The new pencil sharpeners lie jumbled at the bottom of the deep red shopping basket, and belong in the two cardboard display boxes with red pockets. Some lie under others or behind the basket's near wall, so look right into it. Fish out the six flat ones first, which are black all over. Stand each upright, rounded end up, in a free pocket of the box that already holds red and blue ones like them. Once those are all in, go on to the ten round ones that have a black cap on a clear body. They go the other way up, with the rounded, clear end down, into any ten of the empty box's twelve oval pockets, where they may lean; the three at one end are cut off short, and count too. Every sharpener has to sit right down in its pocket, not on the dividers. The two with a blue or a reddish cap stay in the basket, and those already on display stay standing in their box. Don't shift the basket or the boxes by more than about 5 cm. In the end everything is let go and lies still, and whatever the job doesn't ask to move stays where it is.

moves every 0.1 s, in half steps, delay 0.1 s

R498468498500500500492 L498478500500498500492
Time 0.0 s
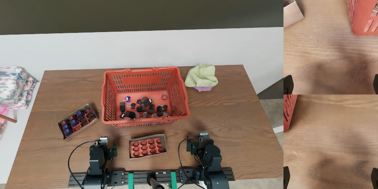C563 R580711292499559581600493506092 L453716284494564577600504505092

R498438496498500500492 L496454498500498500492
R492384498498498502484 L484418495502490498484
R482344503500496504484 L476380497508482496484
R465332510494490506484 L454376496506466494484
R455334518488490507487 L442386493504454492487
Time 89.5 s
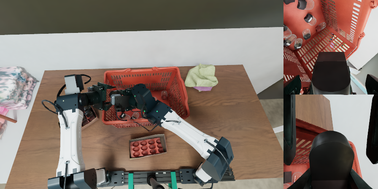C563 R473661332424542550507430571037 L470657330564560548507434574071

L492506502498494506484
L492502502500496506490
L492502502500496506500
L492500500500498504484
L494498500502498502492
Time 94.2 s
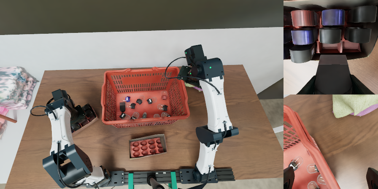C563 R564658354515589543590506457082 L415700313492599513580499560036

R520516507498512498500 L496500500
R518518507496508496500
R518518507494508496500
R518518507496508496500
R514516507496506496500
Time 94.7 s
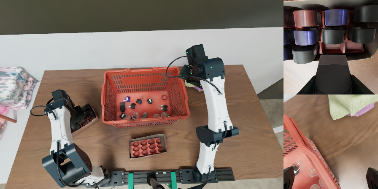C563 R566658354517589543587507452082 L414700312491599512580500560036

R508516504496504498500
R504512502
R502508502 L500496502
L500496502
hold
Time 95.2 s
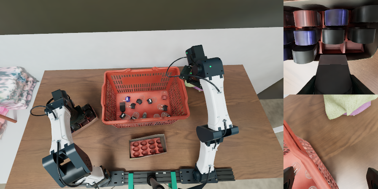C563 R568660355519589540586504450082 L414700312491599512580500560036

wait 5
L500508500498498498490
L500514500496496498490
L498526502494496496490
L496534504492498496490
L494538508492498496490
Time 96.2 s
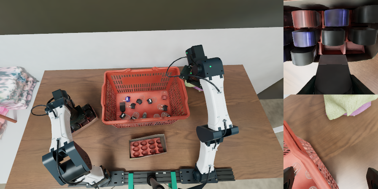C563 R568660355519589541586505449082 L414703313492599510580500560036

L492538510494498498490
L491532512496498500490
L492528510498498500490
L498524502496498498490
L502522496494498496490
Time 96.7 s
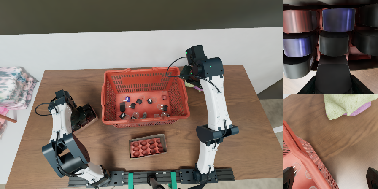C563 R568660355519589541586505449082 L413709314495600505580501560036

L504520492492498496490
L506520492492498494490
L502524498494498496490
L498526504
L498520504
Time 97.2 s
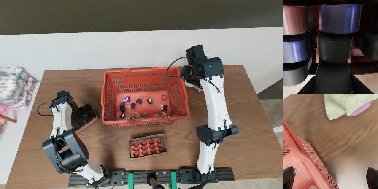C563 R568660355519589541586505449082 L413714313498600500580502560036

L500512502
L500504502
L500504502
L500504502
L500504502
L500504500
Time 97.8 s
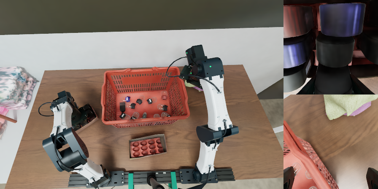C563 R568660355519589541586505449082 L413715313498600499580502560036

L500504500
L502504498
L502504498
L502504498
L502504496
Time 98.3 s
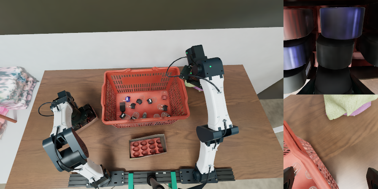C563 R568660355519589541586505449082 L413715314498600500580502560036

L502504498
L502504496
L502504496
L502504496
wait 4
L498508502
L496516506
L496518504496500498490
L498518502
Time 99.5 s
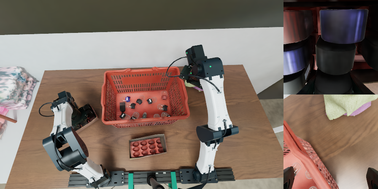C563 R568660355519589541586505449082 L413717314498600500579502561036

L498508502
L498498504
L498496504502500502514
L498496504502500502508
L498496504
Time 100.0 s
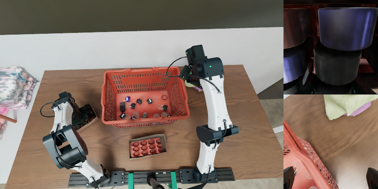C563 R568660355519589541586505450082 L413719314499600498579502561042

L500496504
L500496504
L500496504
L500496504
L500496504
L500496502
L500472504
L500448504
L498408508
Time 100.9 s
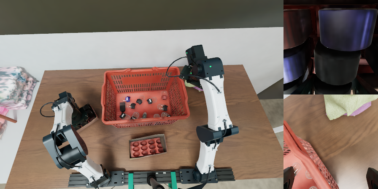C563 R568660355519589541586505450082 L413717313500600496579503561044

L497380512508502504500
L511352521514506509500
L525332525521510513500
L549328532529516517509
L570334535533522520509
